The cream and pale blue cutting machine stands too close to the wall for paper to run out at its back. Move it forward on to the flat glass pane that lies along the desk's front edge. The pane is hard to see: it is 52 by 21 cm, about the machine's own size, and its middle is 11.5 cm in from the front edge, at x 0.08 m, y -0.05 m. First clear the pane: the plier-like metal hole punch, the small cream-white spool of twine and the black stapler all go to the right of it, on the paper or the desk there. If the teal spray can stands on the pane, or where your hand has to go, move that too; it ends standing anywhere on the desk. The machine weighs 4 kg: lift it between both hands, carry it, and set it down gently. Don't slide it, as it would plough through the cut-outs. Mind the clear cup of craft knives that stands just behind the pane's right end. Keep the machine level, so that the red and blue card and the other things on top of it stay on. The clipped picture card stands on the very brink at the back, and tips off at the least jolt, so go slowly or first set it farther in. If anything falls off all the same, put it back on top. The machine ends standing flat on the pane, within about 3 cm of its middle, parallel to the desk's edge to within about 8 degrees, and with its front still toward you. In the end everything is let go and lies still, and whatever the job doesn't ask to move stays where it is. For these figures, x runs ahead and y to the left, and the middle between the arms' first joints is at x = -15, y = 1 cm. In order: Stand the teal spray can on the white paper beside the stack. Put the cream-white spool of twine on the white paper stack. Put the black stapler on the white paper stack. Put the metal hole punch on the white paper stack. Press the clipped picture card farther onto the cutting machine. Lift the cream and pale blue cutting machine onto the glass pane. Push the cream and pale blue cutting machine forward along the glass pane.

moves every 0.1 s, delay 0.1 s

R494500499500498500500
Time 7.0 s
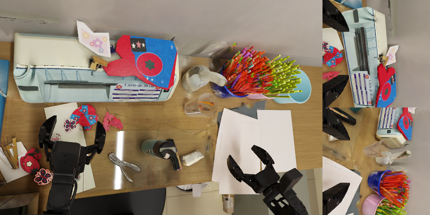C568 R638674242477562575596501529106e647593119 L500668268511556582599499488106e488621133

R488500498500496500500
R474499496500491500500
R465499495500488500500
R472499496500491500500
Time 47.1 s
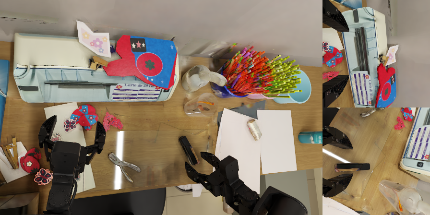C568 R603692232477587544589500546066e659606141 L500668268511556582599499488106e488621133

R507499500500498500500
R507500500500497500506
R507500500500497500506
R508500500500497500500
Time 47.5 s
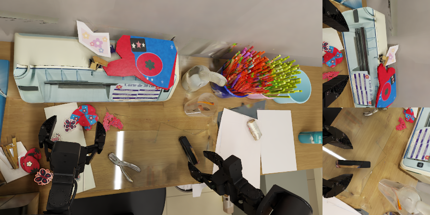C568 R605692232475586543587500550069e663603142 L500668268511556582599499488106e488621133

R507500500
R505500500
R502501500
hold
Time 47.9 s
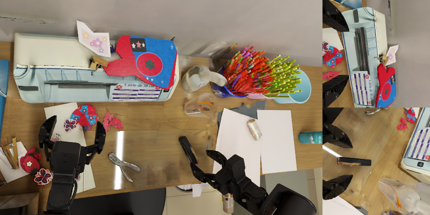C568 R607691232474586543586500552072e664602143 L500668268511556582599499488106e488621133

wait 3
R499505502
R497510505500502500500
R495517509500504500500
R494520510500504500500
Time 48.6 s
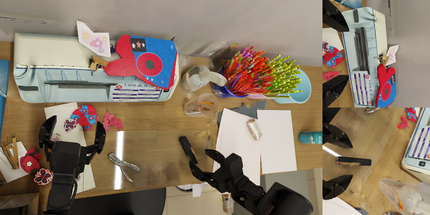C568 R607694234475587543586500550072e663603144 L500668268511556582599499488106e488621133

R494518509500503500500
R496511506
R497509506500502500500
R498509506
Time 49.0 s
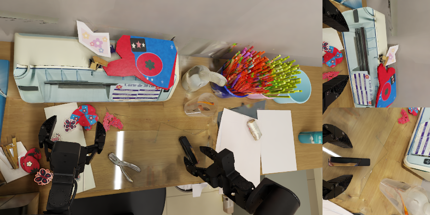C568 R605701236476587544588500547072e660609146 L500668268511556582599499488106e488621133

R497508505
R497507504
R497506503
R498505503
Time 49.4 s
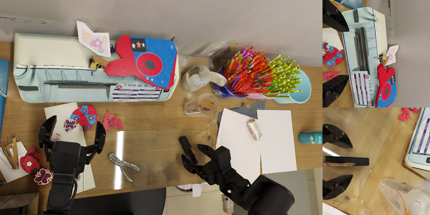C568 R604704238477587544588500547072e658611148 L500668268511556582599499488106e488621133

R498505503
R498505503
R497504502
R498502501500501500460
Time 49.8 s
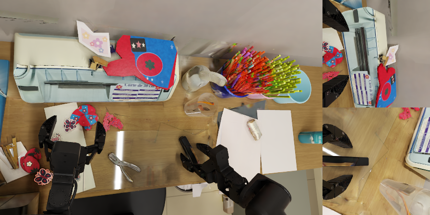C568 R604706239477587544589500547072e657612149 L500668268511556582599499488106e488621133

R499500501500501500460
R500500500500500500460
R500500500500500500460
R500500500500500500467
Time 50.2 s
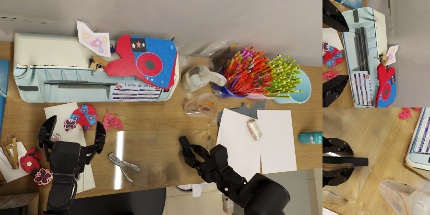C568 R604706239477587544589500546031e657612149 L500668268511556582599499488106e488621133

R500500500500500500474
R500500500500500500474
R500500500500500500474
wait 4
R500495500
R500490500
R505480503
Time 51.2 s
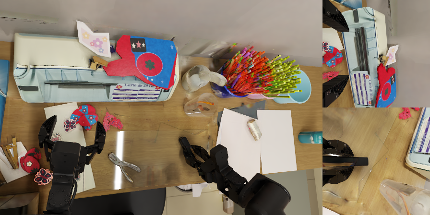C568 R604705239477587544589500546028e657612149 L500668268511556582599499488106e488621133

R512473506
R522473511501501500490
R528477513501502500490
R526484510
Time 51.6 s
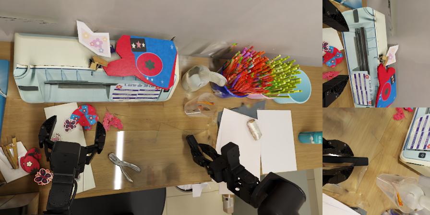C568 R609696241477587544589501545028e660609148 L500668268511556582599499488106e488621133

R527491511501503499490
R531496511500504500490
R535498513500505500490
R536499514501505499490
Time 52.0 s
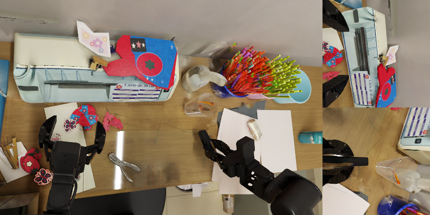C568 R620693246479587545591501541028e663607148 L500668268511556582599499488106e488621133

R536500514501505500490
R536501513500505500490
R537501514500505499490
R536500515501505499490
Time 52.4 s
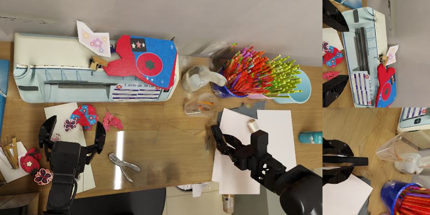C568 R634694251482587546594501535028e665606149 L500668268511556582599499488106e488621133

R536500516501505500490
R536503515500505500490
R536505516501505500490
R531505514501504500490
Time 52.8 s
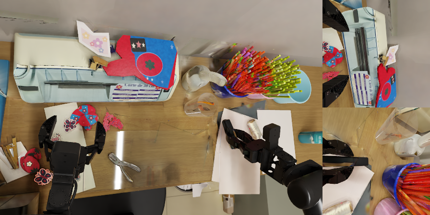C568 R648695257486587547596501528028e666605153 L500668268511556582599499488106e488621133

R526508511
R521510510
R517511507
R513509505
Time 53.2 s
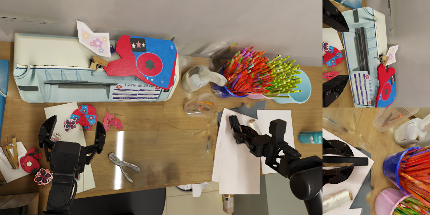C568 R658699261487587548597500525028e668606156 L500668268511556582599499488106e488621133

R509508505
R506507504
R504506503
R504505503
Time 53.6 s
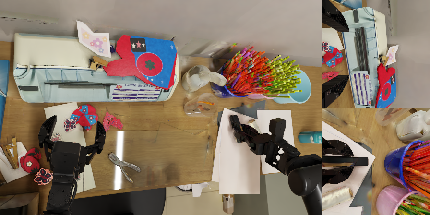C568 R661702262487587548597500525028e668606158 L500668268511556582599499488106e488621133

R504505503
R503503503
R502503502
R501504502
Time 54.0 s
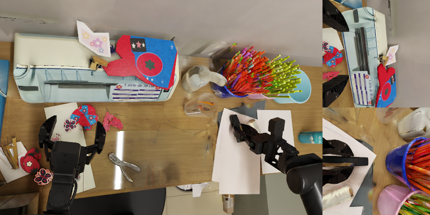C568 R662705262487587548597500525028e668607160 L500668268511556582599499488106e488621133

R500503502500501500522
R499500502500501500522
R499500500500500500520
R499500500500500500508
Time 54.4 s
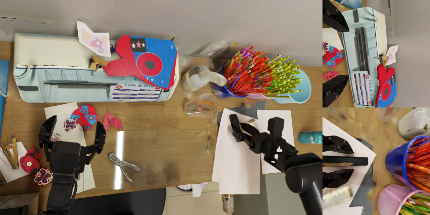C568 R663705263488587548597500525044e667607160 L500668268511556582599499488106e488621133

hold
hold
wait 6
R500495500
R500490500
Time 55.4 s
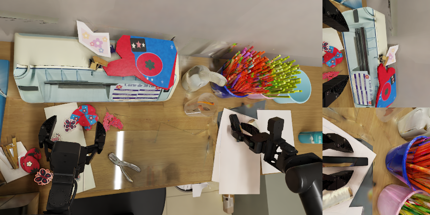C568 R662705263487587548597500525048e667607160 L500668268511556582599499488106e488621133

R498480499
R496473498500499499500
R485473496501496499500
R476478493501495499500
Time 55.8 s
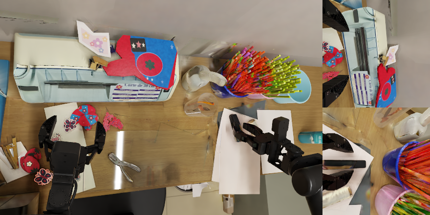C568 R660697262487587548597500526048e669605158 L500668268511556582599499488106e488621133

R481488493500497500500
R479494493500497500500
R472498491500495500500
R463499488500494501500
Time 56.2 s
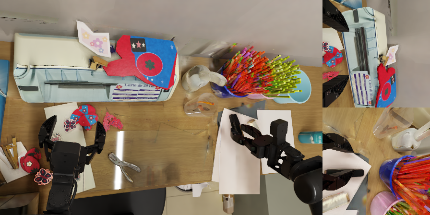C568 R651692259485586548595500531048e669604155 L500668268511556582599499488106e488621133

R478500492499497500500
R477500492499497500506
R471499492500495500506
R462499489500494501500
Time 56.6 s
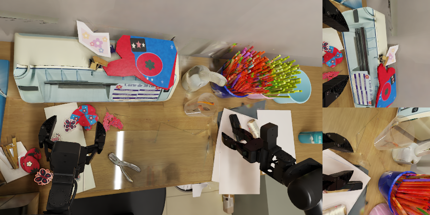C568 R640692256482587547593500536051e668604153 L500668268511556582599499488106e488621133

R476501492500496500500
R476500492500496500500
R471500491500495500500
R463499488500494500500
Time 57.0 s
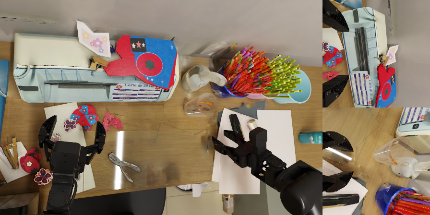C568 R629692252479587545591500542054e666605152 L500668268511556582599499488106e488621133

R476499493500497500500
R475499493500496501500
R471499492500495500500
R463499489500494500500
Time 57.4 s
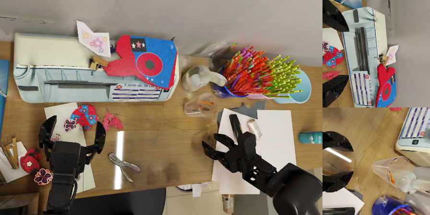C568 R618692248476587544588500547054e665607152 L500668268511556582599499488106e488621133

R475499494500496500500
R475499493500496501506
R471499492501496500506
R463499489500495500500
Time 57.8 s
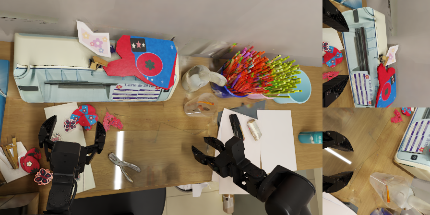C568 R606692245474587543585500553056e663609154 L500668268511556582599499488106e488621133

R475499493500496501500
R475498494500496501500
R471499492500495500500
R462499490500494500500
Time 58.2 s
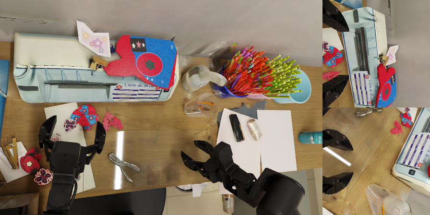C568 R595691241471587541582500558059e660613155 L500668268511556582599499488106e488621133

R476499494500496500500
R475498493500496501500
R471499492501496500500
R462499489500495501500
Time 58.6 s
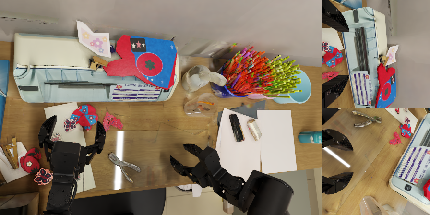C568 R584691238469587539578500562059e656616157 L500668268511556582599499488106e488621133

R474499493500496501500
R476499494500496500506
R471499492500495499506
R462499489500494501505
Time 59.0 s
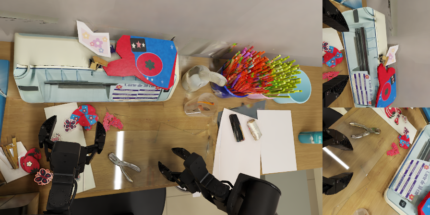C568 R573691234467587537574500567062e651620159 L500668268511556582599499488106e488621133

R476500494500496501500
R478501493500497500500
R472501492500496499500
R465500488499495500500
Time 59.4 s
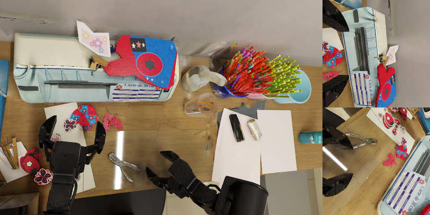C568 R562690230465587535570500571065e645624162 L500668268511556582599499488106e488621133

R476500493500496500500
R481500495500497500500
R484501495500497500500
R483501495
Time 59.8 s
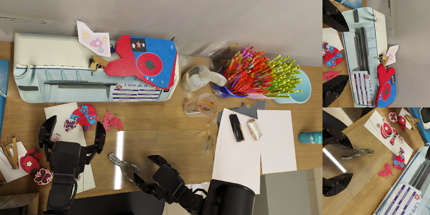C568 R552690227462587533566500575065e639627165 L500668268511556582599499488106e488621133

R487502496500498499500
R489501497e496503509
R492501498500498500500e500502510
R495501500
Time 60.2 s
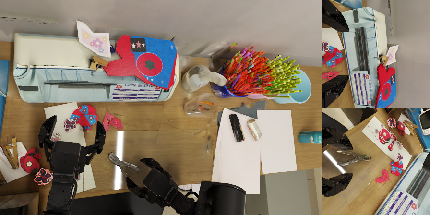C568 R546690225461587532564500577065e635629167 L500668268511556582599499488106e488621133

R495502498
R494502498
R494502498500499500500
R496501498e501501508
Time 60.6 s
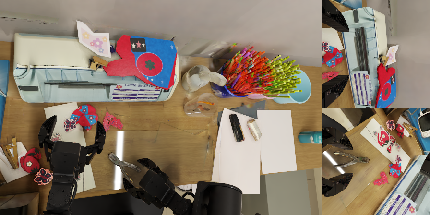C568 R543690224461586532563500577065e634629168 L500668268511556582599499488106e488621133

Re502500507
R502502502
R503503501
R502502501
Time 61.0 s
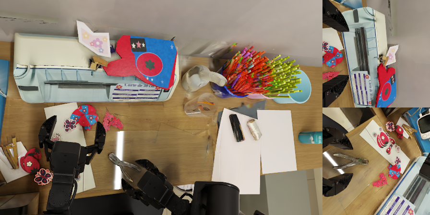C568 R542690224460586531563500578065e635629169 L500668268511556582599499488106e488621133

hold
hold
hold
hold
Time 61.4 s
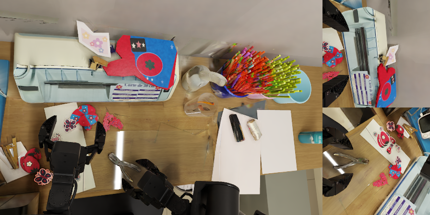C568 R543690224461586531563500578065e635629170 L500668268511556582599499488106e488621133

R498504502
R496509503
R491517507500499500500
R487521508
R491515507
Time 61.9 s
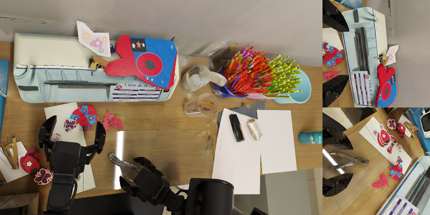C568 R541695226461587531562500578065e634630172 L500668268511556582599499488106e488621133

R492513504500499500500e498501513
R491513505e498501514
R494513506
R496509504
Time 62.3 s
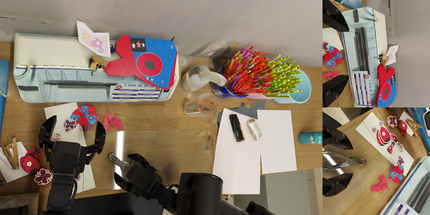C568 R538701228461587531562500579065e632630177 L500668268511556582599499488106e488621133

R495506503
R495506502
R495505502
R495505502
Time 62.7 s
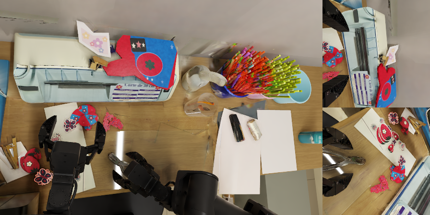C568 R536704229461587531562500579065e631630178 L500668268511556582599499488106e488621133

R495504502
R495504501
R495504502
R497502501500499500460
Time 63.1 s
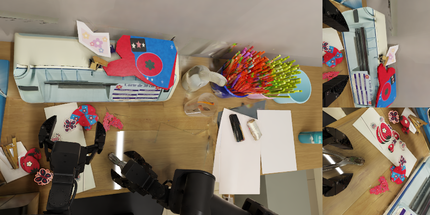C568 R535706230461587531562500579065e630631179 L500668268511556582599499488106e488621133

R498500500500499500460
R498499500500499500460
R498499500500500500463
R498499500500500501474
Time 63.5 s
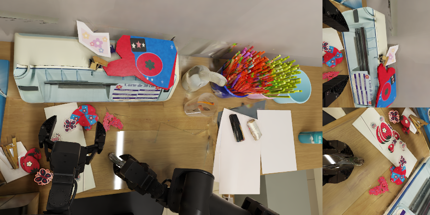C568 R535707230461587531561500579026e630631180 L500668268511556582599499488106e488621133

R499500499500500501477
R500500500500500500477
R500500499500500500477
hold
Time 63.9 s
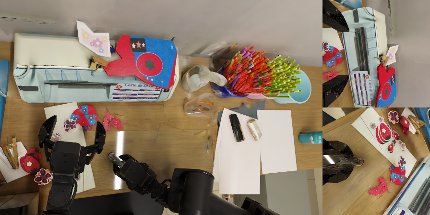C568 R535706230460587531561500579025e630631180 L500668268511556582599499488106e488621133

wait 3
R501495501
R501490501
R507481500
R513474500
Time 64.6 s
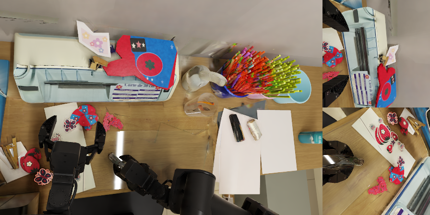C568 R535704230460587531561500579025e631631179 L500668268511556582599499488106e488621133

R523475502500502500490
R530479502500503500490
R528486501
R529492501500504500490
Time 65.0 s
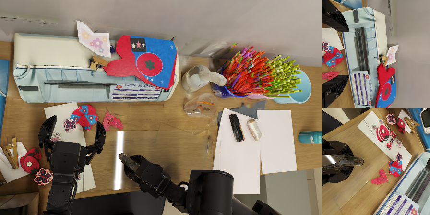C568 R544695230461587531563500578025e637629176 L500668268511556582599499488106e488621133

R534496500500506500490
R538499499500507499490
R538499500500507500490e529485486
R537500500500507500490e530483487
